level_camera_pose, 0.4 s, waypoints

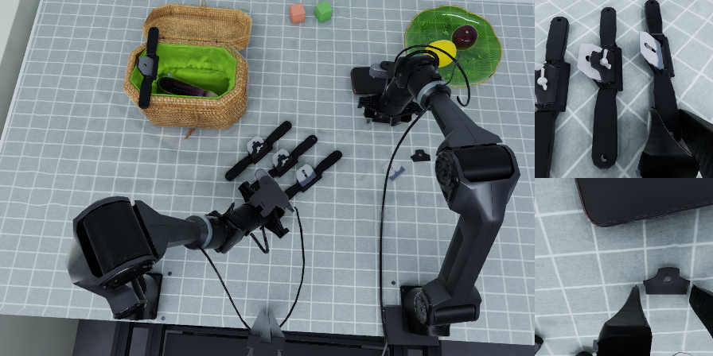R 284 860 423, 0 100 2, 99 0 -14, 55. L 32 864 217, 54 72 45, 64 0 -77, 24. Camera 878, 0 95 30, 100 0 0
R571715356500600502599500486055 L508716304554572545564500423024

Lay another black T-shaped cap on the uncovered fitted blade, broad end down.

R571717356501600502599499487053 L508716304553572544564500423000
